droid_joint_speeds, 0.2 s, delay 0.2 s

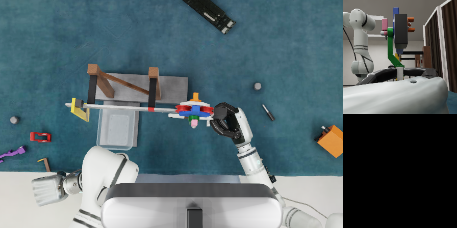R joints 16 -108 23 -70 -106 63 75, 384 -97 209, 6 86 50, 100 -7 -1, 9, tips 3 107 102, -9 116 134, -14 82 80, -29 82 69, -48 84 66. L joints -106 -111 35 -80 53 -60 -184, 226 385 45, 48 17 -86, -33 94 0, 25, tips -5 97 111, 14 118 137, 14 82 75, 29 81 63, 47 85 58. Camera 218 13 1135, 19 0 -98, 0 -100 0

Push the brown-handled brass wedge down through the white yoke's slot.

[0.00, 0.00, 0.00, 0.00, 0.00, 0.00, 0.00, 1.00, 0.000, 0.000, 0.000, 0.000, 0.000, 0.000, 0.000, 0.000, 0.000, 0.000, 0.000, 0.000, 0.000, 0.000, 0.000, 0.34, -0.22, 0.08, 0.64, -0.01, -0.16, 0.25, 0.67, 0.000, 0.000, 0.000, 0.000, 0.000, 0.000, 0.000, 0.000, 0.000, 0.000, 0.000, 0.000, 0.000, 0.000, 0.000]
